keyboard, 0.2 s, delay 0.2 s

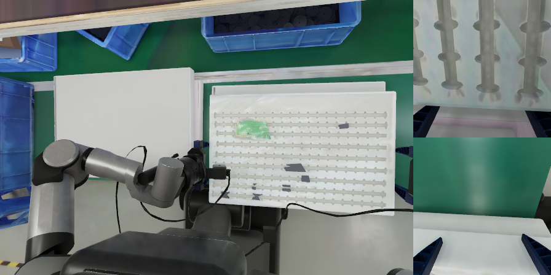R 392 912 -103, -22 97 14, 0 14 -99, 102. L -200 911 -90, 19 97 12, -2 13 -99, 102. Camera 995, -22 98 -1, 98 22 0

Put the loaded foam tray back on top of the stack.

R> a3 w1 e1 L> d6
